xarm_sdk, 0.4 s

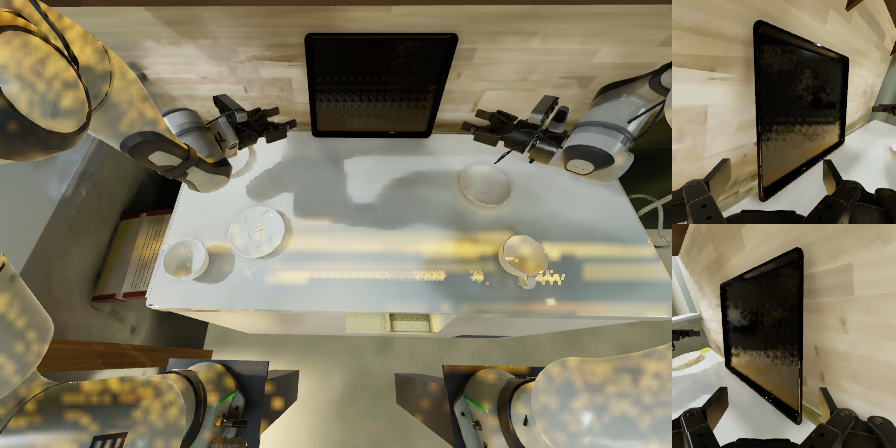R 696 -338 145, 63 76 -16, 74 -65 -19, 88. L 701 175 148, 61 -77 -15, -75 -63 20, 88. Camera 84 19 709, 44 2 -90, 2 -100 -1
right.set_servo_cartesian([696.0, -337.8, 145.2, -129.7, -75.5, -0.7])
right.set_gripper_position(850)
left.set_servo_cartesian([701.1, 175.3, 147.7, 128.0, -75.6, 1.3])
left.set_gripper_position(850)

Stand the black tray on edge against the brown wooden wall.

finish()
